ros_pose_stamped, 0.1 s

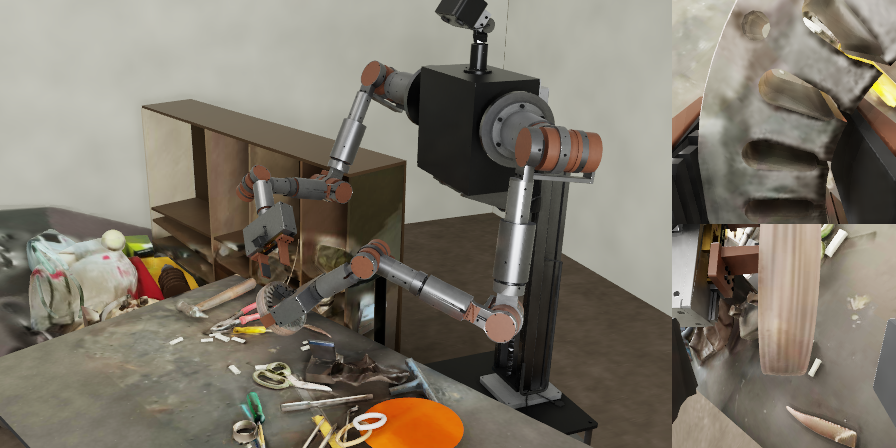R 509 42 174, 10 80 -58, 55 -54 -64, 60. L 555 168 105, 57 -57 -60, -71 -70 -1, 33. Camera 947 1675 898, -32 -88 -34, -94 34 0
right_pose: {position: {x: 0.5093, y: 0.0423, z: 0.1740}, orientation: {x: -0.859, y: -0.233, z: -0.174, w: 0.421}}
right_gripper: {position: 0.0598}
left_pose: {position: {x: 0.5547, y: 0.1683, z: 0.1048}, orientation: {x: 0.824, y: -0.346, z: 0.416, w: 0.169}}
left_gripper: {position: 0.0332}

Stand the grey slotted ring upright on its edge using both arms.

right_pose: {position: {x: 0.5116, y: 0.0480, z: 0.1682}, orientation: {x: -0.860, y: -0.230, z: -0.175, w: 0.421}}
right_gripper: {position: 0.0603}
left_pose: {position: {x: 0.5547, y: 0.1683, z: 0.1050}, orientation: {x: 0.824, y: -0.344, z: 0.416, w: 0.170}}
left_gripper: {position: 0.0000}
